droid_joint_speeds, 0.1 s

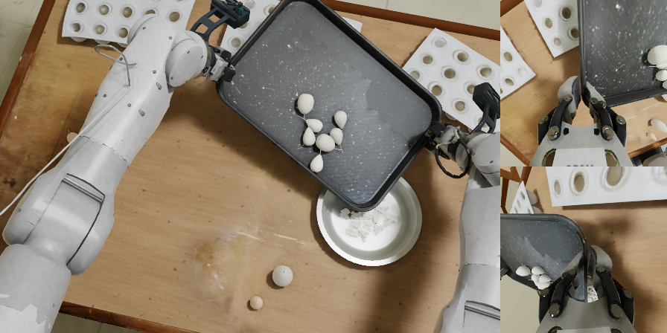R joints -43 -75 84 -33 -44 6 55, 647 -272 80, 52 33 -79, -31 -79 -53, 7. L joints 34 -86 -62 -32 61 -19 -55, 661 151 157, 43 -28 -86, -45 -89 6, 8. Camera 140 -14 1111, 33 7 -94, 22 -97 0

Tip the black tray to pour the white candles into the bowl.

[-0.04, 0.03, 0.08, -0.01, 0.05, -0.10, -0.07, 1.00, 0.17, 0.06, 0.04, -0.47, 0.06, 0.16, -0.09, 1.00]
